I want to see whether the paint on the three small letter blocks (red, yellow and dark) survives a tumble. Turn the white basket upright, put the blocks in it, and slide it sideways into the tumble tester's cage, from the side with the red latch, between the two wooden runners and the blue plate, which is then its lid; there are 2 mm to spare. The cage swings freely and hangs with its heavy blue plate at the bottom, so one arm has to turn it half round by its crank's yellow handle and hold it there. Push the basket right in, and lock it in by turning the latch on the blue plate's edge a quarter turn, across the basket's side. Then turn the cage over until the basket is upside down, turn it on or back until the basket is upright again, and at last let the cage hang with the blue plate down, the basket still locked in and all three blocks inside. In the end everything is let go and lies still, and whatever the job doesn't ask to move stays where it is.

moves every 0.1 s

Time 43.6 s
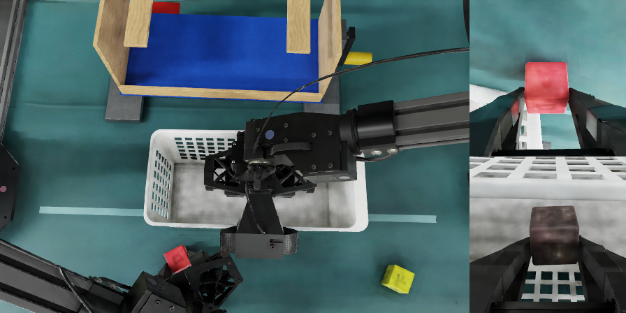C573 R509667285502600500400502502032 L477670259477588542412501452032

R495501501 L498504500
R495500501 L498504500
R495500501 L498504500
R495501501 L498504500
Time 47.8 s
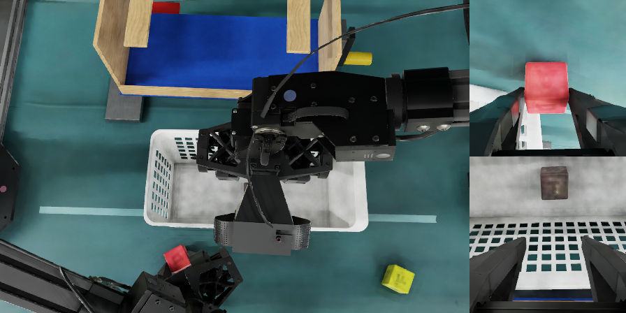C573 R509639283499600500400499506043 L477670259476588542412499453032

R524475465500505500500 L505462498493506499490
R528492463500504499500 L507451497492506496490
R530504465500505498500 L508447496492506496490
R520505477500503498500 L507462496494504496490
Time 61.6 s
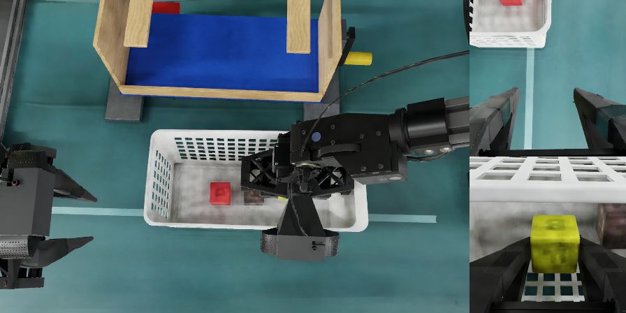C573 R521667284501600500400501503032 L457636268559581504501504400042

R497504500
R497504500
R496505500
R496506500
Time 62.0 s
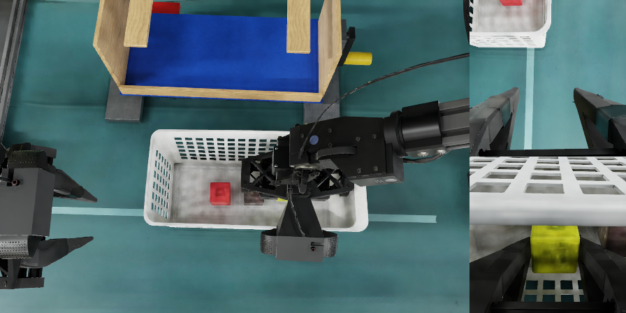C573 R521669284501600500400501503032 L457636268559581504501504400042

R497504501
R497501501
R497498500
R497497500
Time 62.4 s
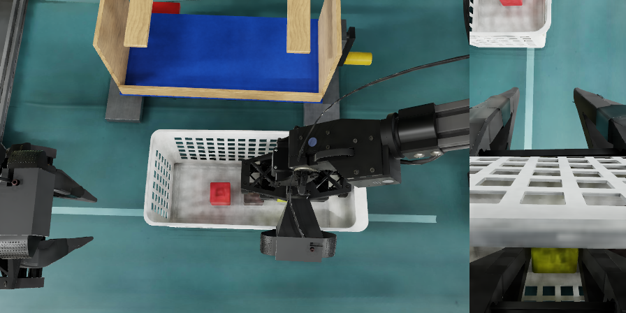C573 R521671284501600500400501503032 L457636268559581504501504400042

R497497500
R497497500
R497497501
R497497501
R497497501
R497497500
R497497500
R498498500
R498499500
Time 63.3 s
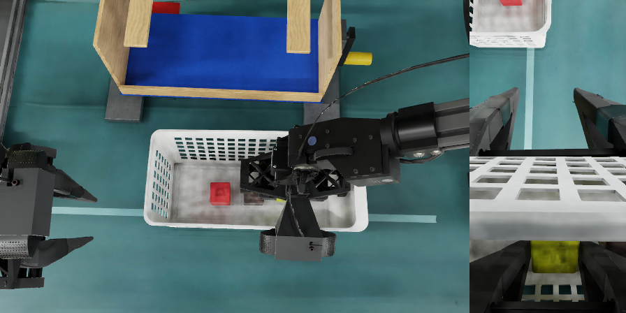C573 R521670284501600500400501503032 L457636268559581504501504400042

hold
hold
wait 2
R500500500500500501514
R500500500500500501512
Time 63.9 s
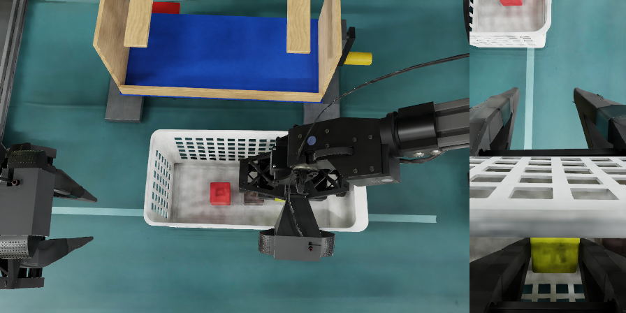C573 R520670284500600500400500503037 L457636268559581504501504400042

R501500500500500500510
R502500500
hold
hold
R502485500
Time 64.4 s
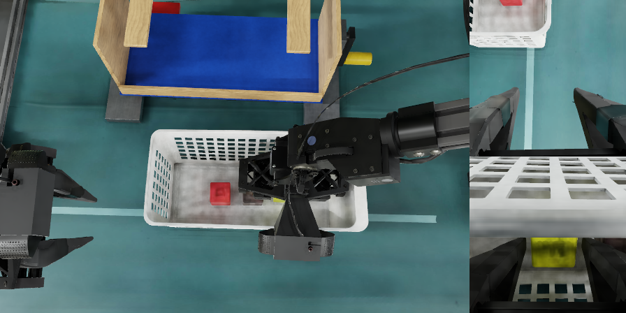C573 R520670284500600500400500503043 L457636268559581504501504400042

R501470500
R499459500501500503500
R497456500503501506500
R497460501504502507500
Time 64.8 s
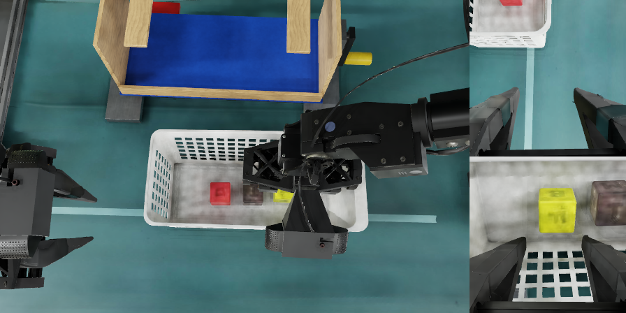C573 R521658285497600502400497504043 L457636268559581504501504400042

R496464499505503511500
R495468498507504516500
R497470497508504519500
R499473497507504519500
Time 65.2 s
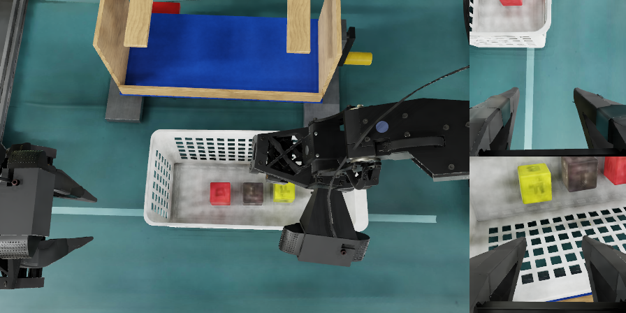C573 R519646286478597511403477509043 L457636268559581504501504400042

R498473497506504520500
R498472498505504521500
R498473498503504521500 L513501500500499505500
R498473497502503521500 L526501500500499509500
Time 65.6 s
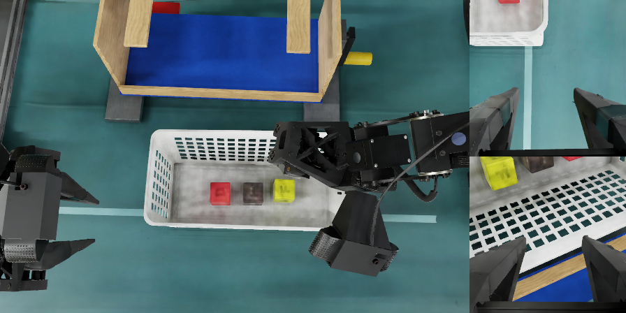C573 R518635286455588518413453513043 L459637268555583504500505400042

R498476498501502519500 L538499501500499511500
R498478497500502517500 L543497501499499512500
R498483497499501514500 L540496500499498510500
R498483496499501514500 L541496500499498510500
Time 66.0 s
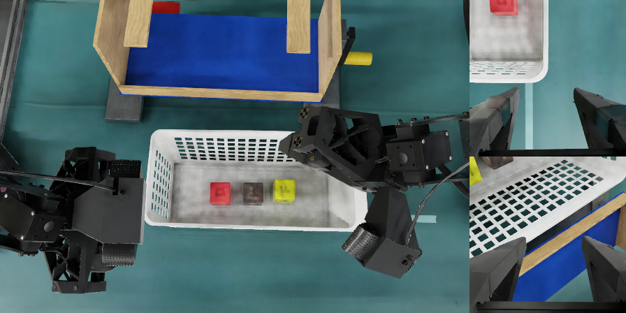C573 R518626286438576520425435516043 L471638267542591505500506400042

R497482496498501514500 L542495499499499511500
R497483496498501513500 L540495501499499510500
R498483497497500513500 L540495502499499510500
R498483498497500514500 L542494501499499510500
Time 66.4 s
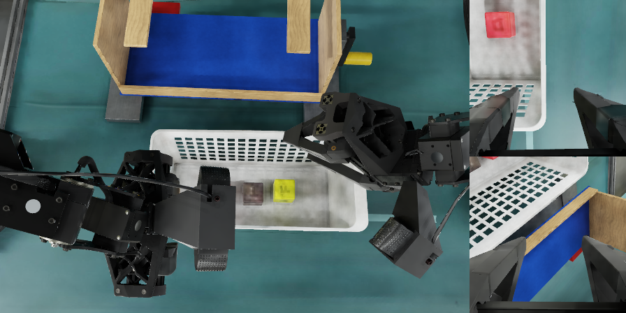C573 R517618286426565519438424519043 L484639267527596505499506400042

R498485499496501514500 L540493501499499510500
R502489505495502513500 L540493501499499510500
R506494511495504513500 L542492502499499510500
R507496513494504512500 L540492502499499509500
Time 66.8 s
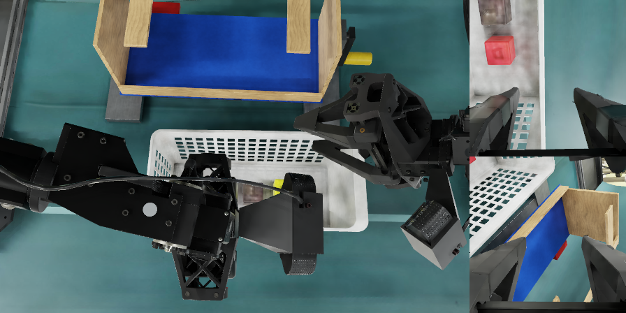C573 R519612288416552518453415525043 L497640266511599506498506400042

R512504519493505510500 L536491503499499508500
R517510525492507510500 L532489502499500507500
R517513526492508508500 L527489502499500505500
R518516525492507506500 L517488503
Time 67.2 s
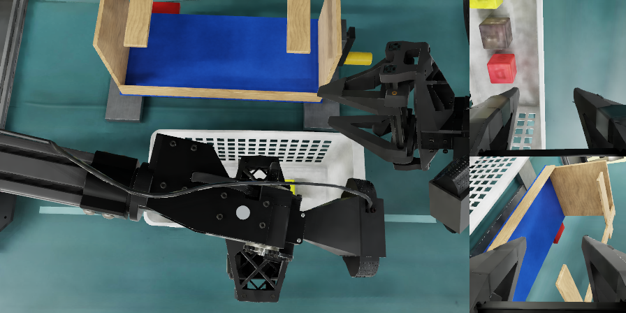C573 R525613297412543522467413536043 L506641266500600506497506400042

R519518526491508505500 L508487503
R519519527490508504500 L505485503499499497500
R520519528489509504500 L504486504499499497500
R521520528487510504500 L504486504499499497500
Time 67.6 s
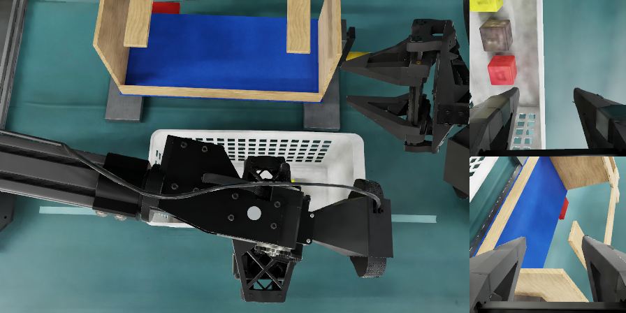C573 R533617307412538527478415549043 L507641266499600506497506400042

R517518525488508503500 L503486504499499497500
R518519525487508501500 L502489503
R520520526486508501500 L501490501
R516518522490507500500 L501490500
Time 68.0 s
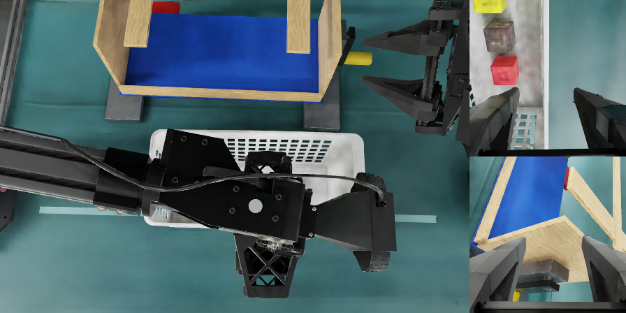C573 R540620317414538532489423563043 L507640267500600506498506400042

R517520523488508500505 L501492500
R518521524484509501505 L500495500
R515519520486507500500 L500497500
R516520521485507499500
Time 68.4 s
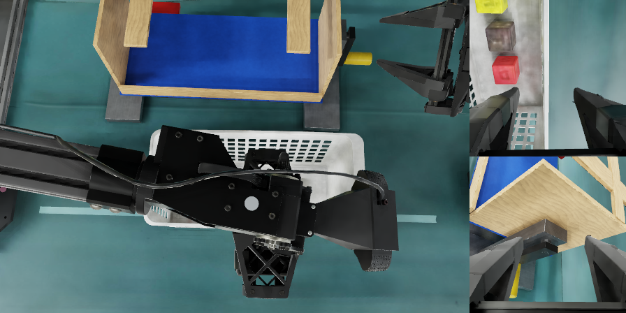C573 R546624325416540536498431573047 L507638267501600506498506400042

R516522522482508499500
R519525526478509499500
R518524526478509499500
R513524521477506499500
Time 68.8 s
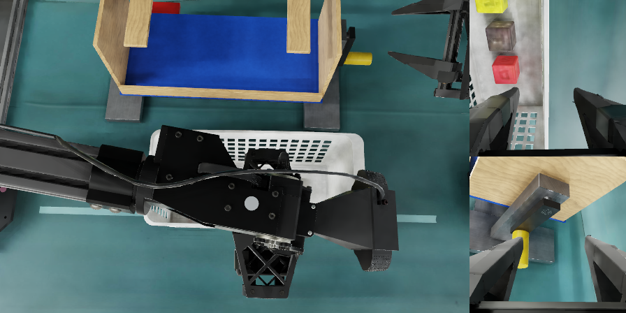C573 R553630333420549535507450586047 L507638267501600506498506400042

R509526517477504499500
R504528510476501498500
R501528506477500498500
R499521503484500498500
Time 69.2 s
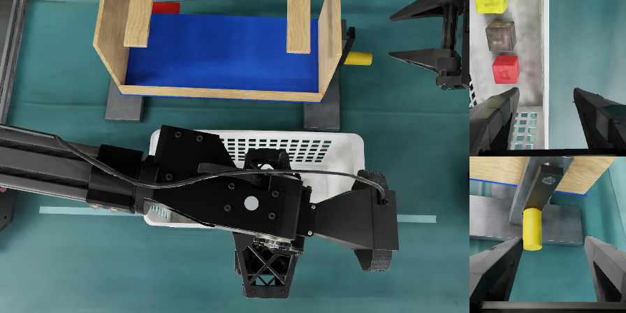C573 R556638336422558524508472596047 L507638267501600505498506400042

R499518502486499498500
R498518501486499499500
R499518501486499499500
R499516501488500499500
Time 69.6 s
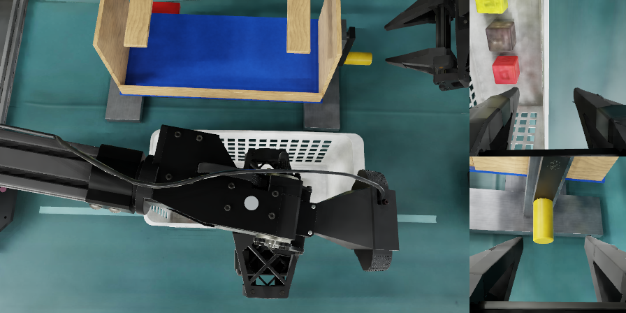C573 R556643335422561515507485599047 L507638267501600505498506400042

R499511501491500499500
R498511501492500499500
R498511502491500499500
R498513501490500499500
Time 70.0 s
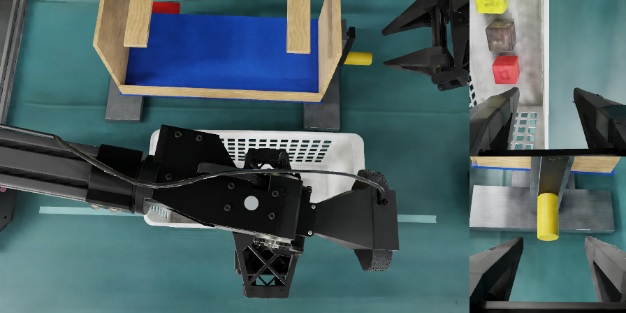C573 R555645335423563510506492600047 L507638267501600505498505400042

R499513501490500499500
R499510501493500499500
R499506501495500499500
R499505501496500500500
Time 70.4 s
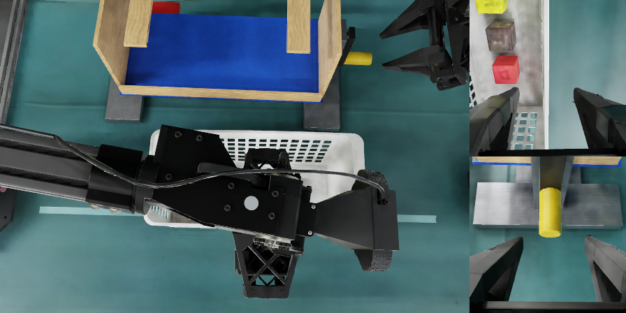C573 R556647335424564506505497600047 L507638267501600505498505400042

R499505501497501500500
R499505502497501500500
R499505501497501500500
R499503501
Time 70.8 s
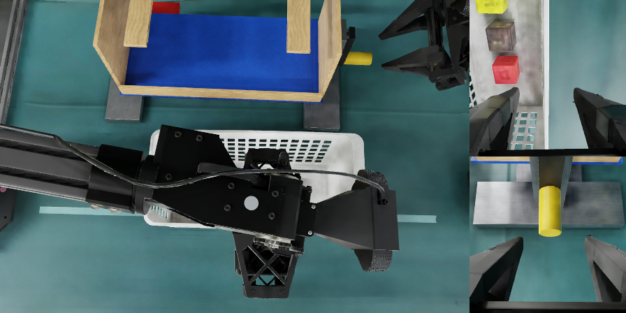C573 R556648335424565505506499600047 L507638267501600505498506400042

R499502500
hold
hold
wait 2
R495503501 L499511501
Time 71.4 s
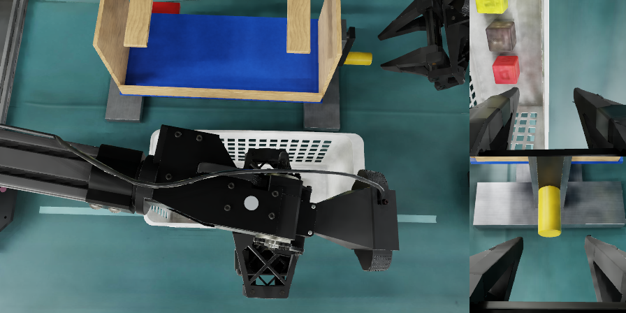C573 R555648336424565505507500600047 L508638267502600505498505400042

R490506501 L499518503500501499500
R487510500 L498526504
R485510499 L497527505
R487508499 L497525505
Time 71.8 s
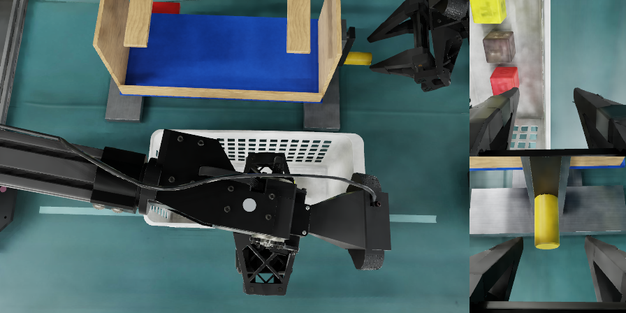C573 R551651336424564505508501600047 L508644267504600505498505400042

R490506499 L496520504
R492505499 L496519503
R493505499 L496519503500500503500
R493504499 L496519502500501503500
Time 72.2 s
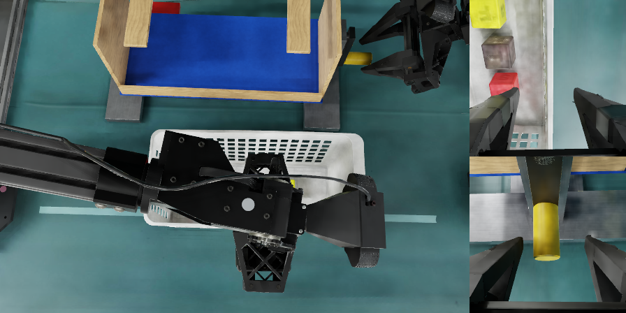C573 R549653337424564506508501600047 L509647268505600505497505400042

R494504499 L496521503500500503500
R494503498 L495521502500500504500
R496502498 L495520502500500504500
R498501498 L495522502500500504500
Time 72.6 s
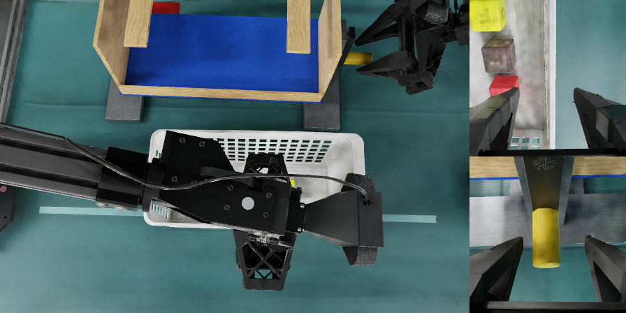C573 R548654337424564506508501600047 L509648268505600505497505400042

R499500498 L495520501500500504490
L495519502500500504490
R499501499501498499460 L495517502501500504462
R499500499500499500460 L495517501501500504467
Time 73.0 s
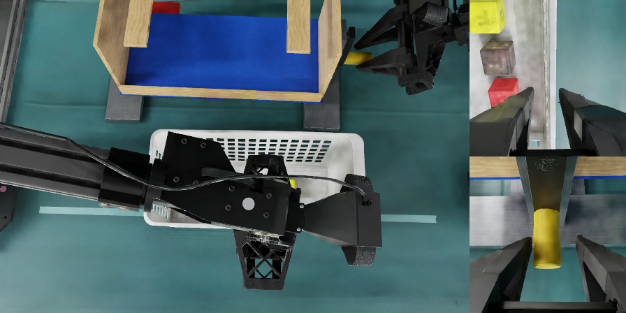C573 R547654336424565505507500600026 L509649268506600505497505400011

R500500499500499500467 L494516502500500504482
R500500500500500500482 L495515502500500504500
R500500500500500500482 L495515502500500504500
R500500500500500500482 L495515502501500504500
L495515502501500504498
L495515502500499504498
L495515502500500504498
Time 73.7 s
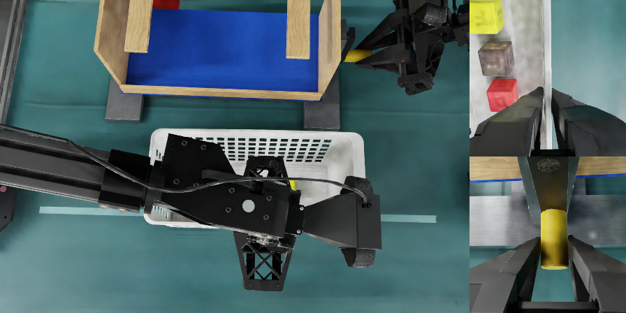C573 R547654336424565505506500600019 L509650268505600505497505400003

L495514502500499504498
L495514502500499504498
L495513503500499503498
L495513503500499503498
L495513504500499504498
L496512504501499504497
L495512503501499504497
L496512503500499503497
L496512503500499503497
L495512504500499504497
L495513504501499504497
L495512503501499504497
R501500505 L495512504500499504497
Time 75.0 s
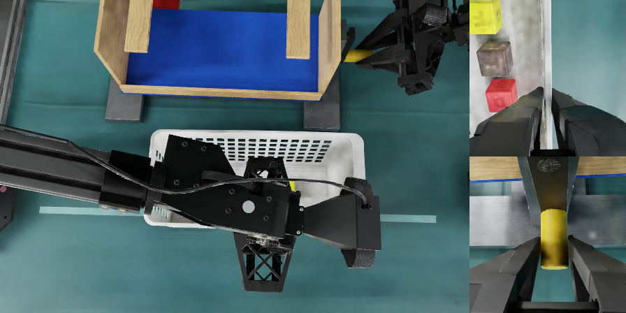C573 R547654336424565505506500600019 L509650268506600505497505400003

R501500510 L496512503500499503497
R501497518 L495512504501499504497
R501494524 L495513504501499504497
R502489526 L495512504500499504497
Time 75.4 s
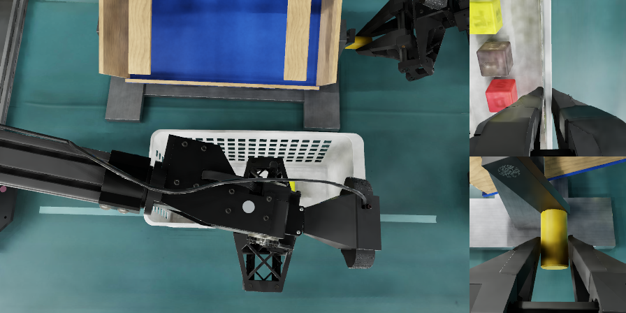C573 R548652342424564505506500600019 L509650268506600505497505400003

R501485525 L495512504500499504497
R501480521 L496512504501499503497
R501475519 L495512504501499504497
R500471515 L495503504500499504497
